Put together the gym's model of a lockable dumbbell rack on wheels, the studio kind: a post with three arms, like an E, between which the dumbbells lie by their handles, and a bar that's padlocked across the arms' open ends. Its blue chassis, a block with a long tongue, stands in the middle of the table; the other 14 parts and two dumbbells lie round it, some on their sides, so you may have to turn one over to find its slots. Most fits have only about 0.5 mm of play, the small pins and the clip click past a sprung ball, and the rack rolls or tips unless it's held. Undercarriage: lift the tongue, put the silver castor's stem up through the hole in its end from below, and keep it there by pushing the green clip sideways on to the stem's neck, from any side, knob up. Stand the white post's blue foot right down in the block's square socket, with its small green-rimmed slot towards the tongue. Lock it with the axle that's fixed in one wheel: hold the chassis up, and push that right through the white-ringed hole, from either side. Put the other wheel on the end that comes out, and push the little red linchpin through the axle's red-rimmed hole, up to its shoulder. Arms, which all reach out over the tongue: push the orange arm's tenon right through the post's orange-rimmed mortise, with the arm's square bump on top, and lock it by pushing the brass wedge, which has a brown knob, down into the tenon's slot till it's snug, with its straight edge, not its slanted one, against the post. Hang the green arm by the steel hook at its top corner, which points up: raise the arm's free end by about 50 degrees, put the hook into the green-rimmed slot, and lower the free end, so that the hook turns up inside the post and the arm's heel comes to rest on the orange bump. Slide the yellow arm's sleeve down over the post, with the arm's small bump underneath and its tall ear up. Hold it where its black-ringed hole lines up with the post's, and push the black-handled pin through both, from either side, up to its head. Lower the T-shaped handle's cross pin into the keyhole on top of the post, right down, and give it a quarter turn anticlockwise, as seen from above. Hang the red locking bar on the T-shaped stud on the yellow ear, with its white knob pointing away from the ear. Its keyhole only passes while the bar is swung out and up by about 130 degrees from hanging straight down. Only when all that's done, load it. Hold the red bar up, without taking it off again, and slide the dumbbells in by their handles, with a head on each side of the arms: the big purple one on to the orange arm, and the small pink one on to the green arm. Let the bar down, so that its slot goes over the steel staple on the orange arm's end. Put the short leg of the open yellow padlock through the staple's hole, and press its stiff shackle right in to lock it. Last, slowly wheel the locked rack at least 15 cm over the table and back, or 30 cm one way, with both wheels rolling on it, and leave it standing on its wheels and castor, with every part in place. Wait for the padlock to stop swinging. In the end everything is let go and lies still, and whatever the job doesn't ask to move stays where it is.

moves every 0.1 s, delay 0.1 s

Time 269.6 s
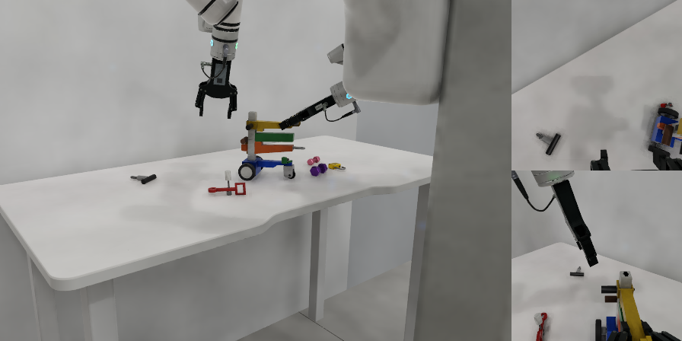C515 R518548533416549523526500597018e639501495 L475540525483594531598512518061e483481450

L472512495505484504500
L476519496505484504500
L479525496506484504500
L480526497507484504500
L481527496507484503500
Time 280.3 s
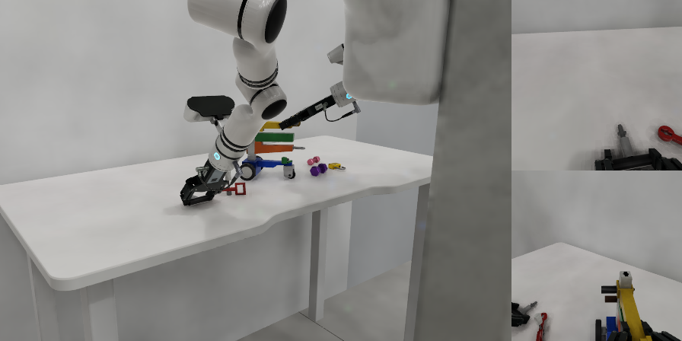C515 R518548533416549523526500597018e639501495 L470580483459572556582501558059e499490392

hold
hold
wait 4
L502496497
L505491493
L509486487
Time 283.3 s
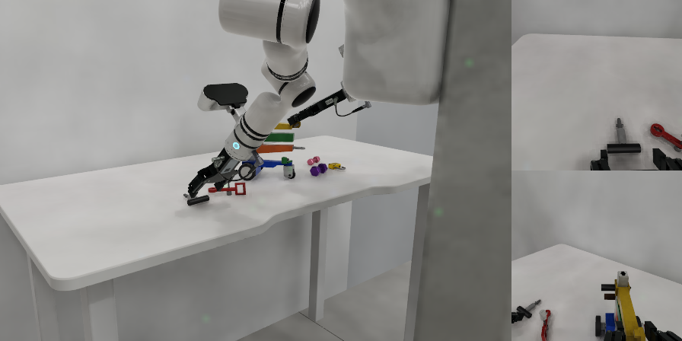C515 R524544531416549523526500597030e645497493 L475573478452571552573499568061e508491387

R504497499
R502499500
R501500499
hold
hold
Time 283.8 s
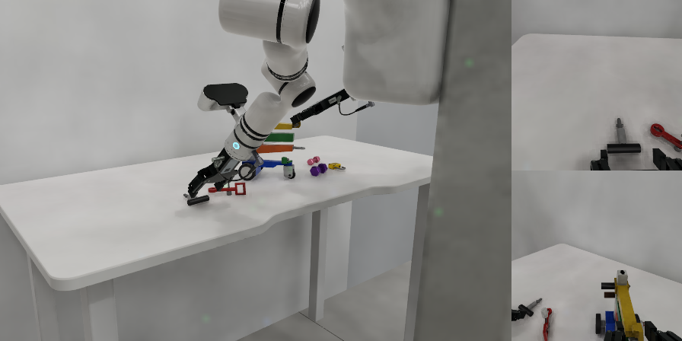C515 R526544531416549523526500597030e647497493 L475573478452571552573499568061e508491388

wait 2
L496505504
L493509506
L494509507499500500500
L497506505
L497504505
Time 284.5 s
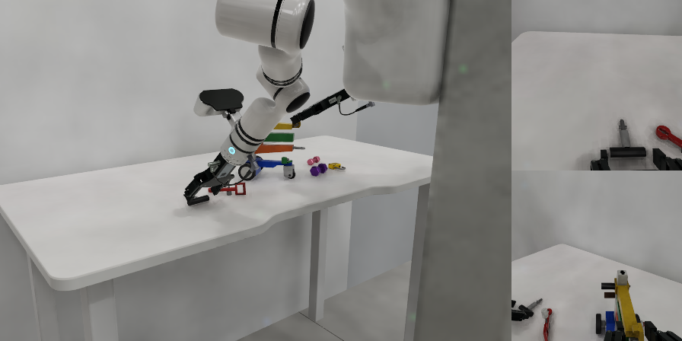C515 R526544530416549523526500596030e647496493 L473576479452571551573500569061e507493390

L497505504
L497506505
L497506505
L498504504
L498503503
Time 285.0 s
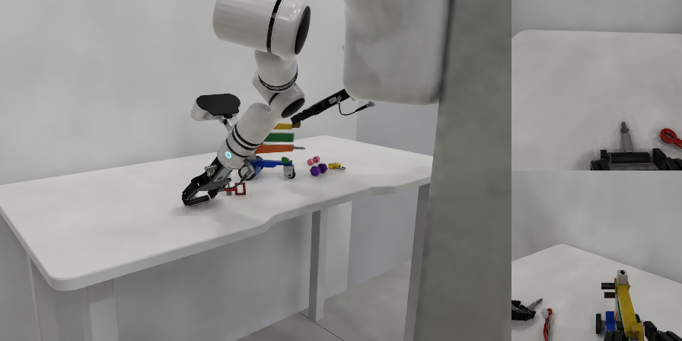C515 R526544530416549523526500596030e647496493 L471579481452571551573500569061e506494393

L498504503
L499503502
L501501501
L500500500500500500460
L500500500500500500460
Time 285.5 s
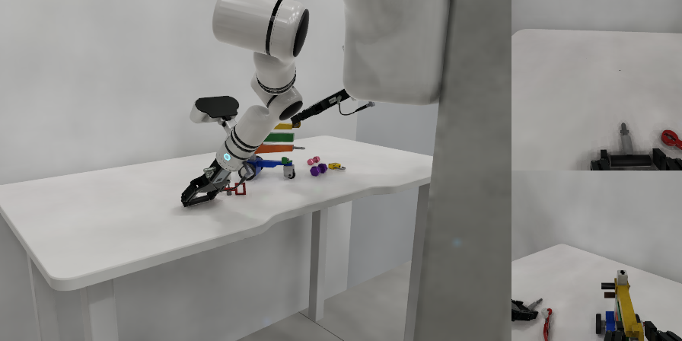C515 R526544530416549523526500596030e647496493 L470580482452571551573500569055e506495394

L500500500500500500460
L500500500500500500460
L500500500500500500460
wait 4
L500497500
L500494500
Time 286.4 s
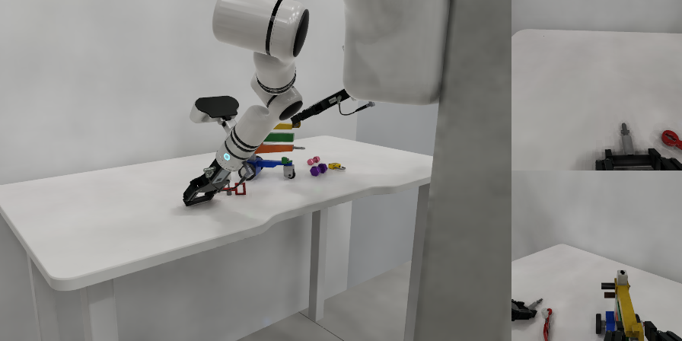C515 R526544530416549523526500596030e647496493 L470579482452571551572500569049e506494394

L500485500500500499490
L500478500501499498490
L501477503503496494490
L503479505505493490490
L504480509506492487490
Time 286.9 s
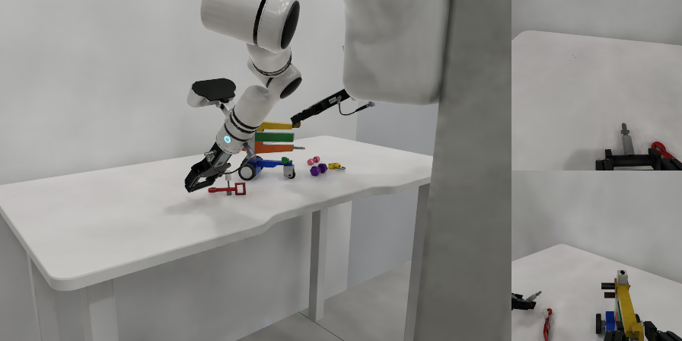C515 R526544530416549523526500596030e647496493 L472569484456573552568490573049e502492392

L505482509506491486490
L504482510506491486490e495498501
L506483510506491485490e496499501
L507483510506490484490
L506483510505490485490
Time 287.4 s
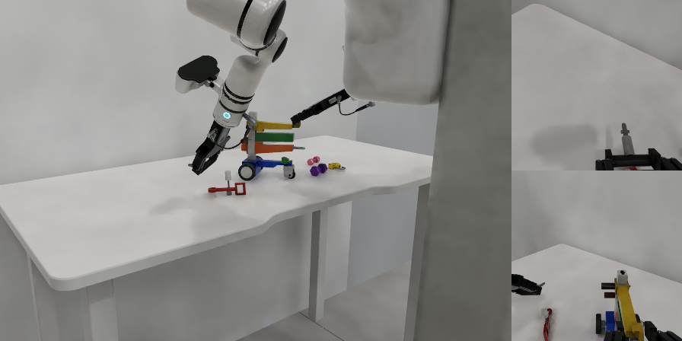C515 R526544530416549523526500596030e647496493 L474561489466577554550467580049e498490393

L505482510504490486490
L506483510504490485490
L506482510504490485490
L506482510503490485490
L507482511503490485490
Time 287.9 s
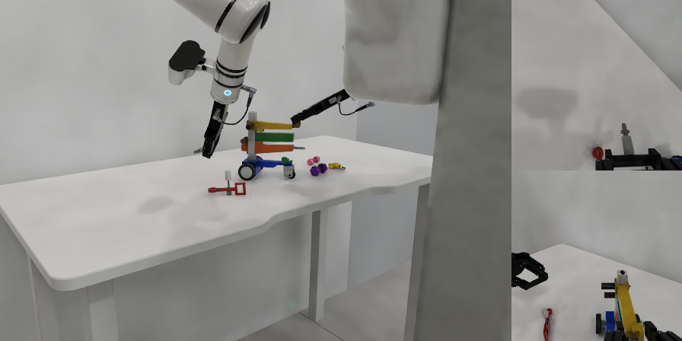C515 R526544530416549523526500596030e647496493 L478552494478581554522450584049e492489397

L506482511503490486490e495504514
L506482511502490485490e496505515
L509483512502490484490
L508483512501490485490
L507483511501490485490
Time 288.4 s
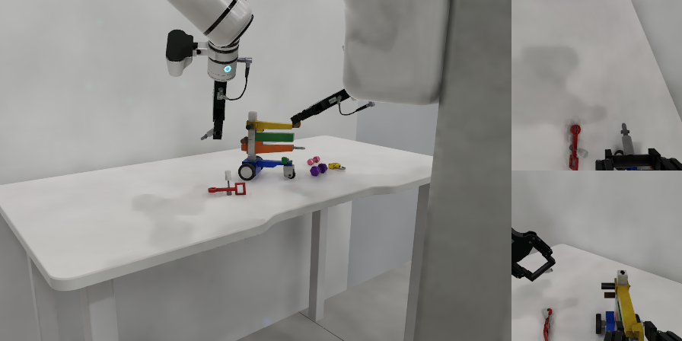C515 R526544530416549523526500596030e647496493 L481543500491583554487445582049e488489405

L507482511501490485490
L507482510500489485490
L507482511499490485490
L507482512499490485490
L509485515500489486490
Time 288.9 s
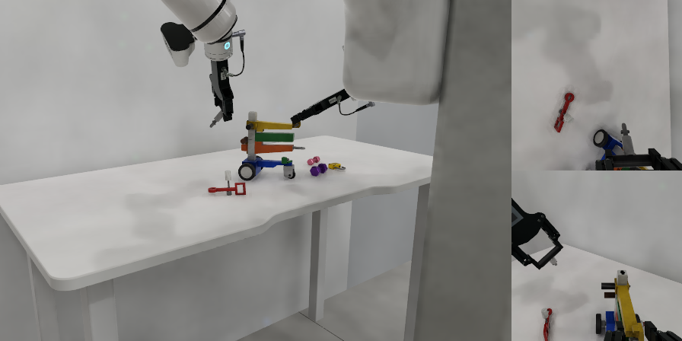C515 R526544530416549523526500596030e647496493 L484533505504584554455453576049e484489415

L510488518501489487490e502505522
L512491521502488487490e507509522
L513493524503488487490
L513494525503488487490
L512493525503487487490
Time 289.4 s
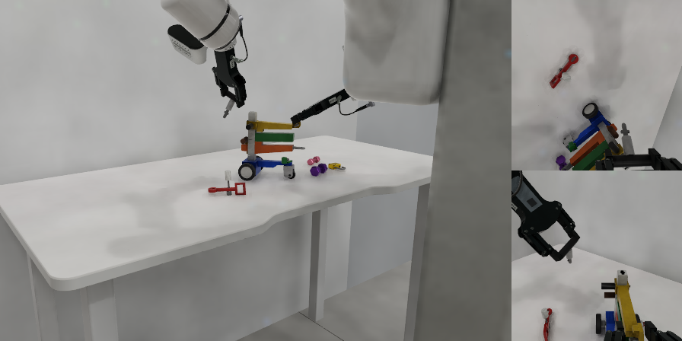C515 R526544530416549523526500596030e647496493 L489529514510581558431464563049e485491424

L513493525502488487490
L513493525502488487490
L512493526502488487490
L511494523502490488490
L508496515502494493490
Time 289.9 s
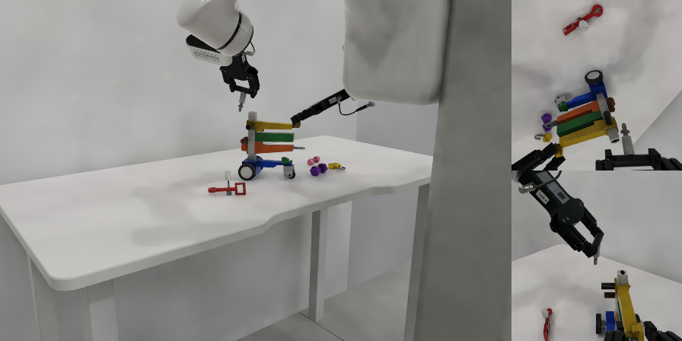C515 R526544530416549523526500596030e647496493 L496526528516575564411483542049e489494433

L506497512501494494490
L505497512501494493490
L506496512501495494490
L504497510501495495490
L504498508501497496490e495497500
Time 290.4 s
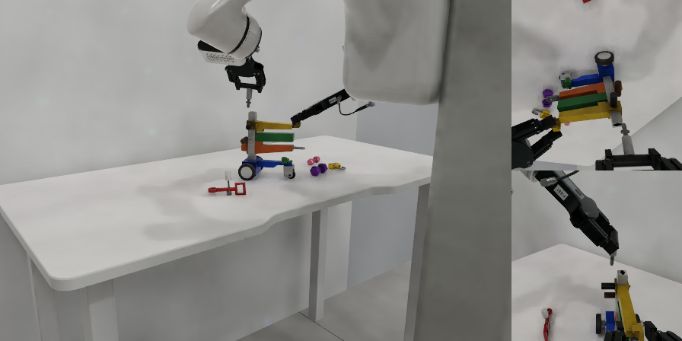C515 R526544530416549523526500596030e647496493 L499524533518572567406492533049e492494437

L502499507500497496490e492495499
L501498506500497497490
L502498506500497497490
L503499506500498497490
L501499504
